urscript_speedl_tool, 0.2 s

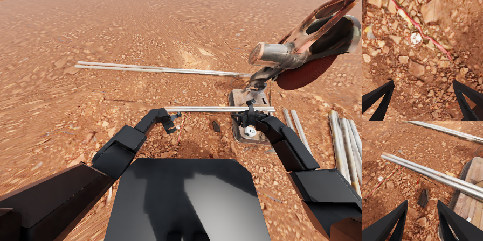R 325 500 322, -33 64 70, 91 1 41, 50. L -83 654 323, 11 99 6, 46 0 -89, 99. Base. Camera 787, 0 87 49, 100 0 0

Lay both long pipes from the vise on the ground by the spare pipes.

speedl(in_tool([0.000, 0.000, 0.000, 0.00, 0.00, 0.00]), a=5) # right
rq_move(127) # right
speedl(in_tool([0.000, 0.000, 0.000, 0.00, 0.00, 0.00]), a=5) # left
rq_move(2) # left
set_base([0.041, 0.004, -0.10])
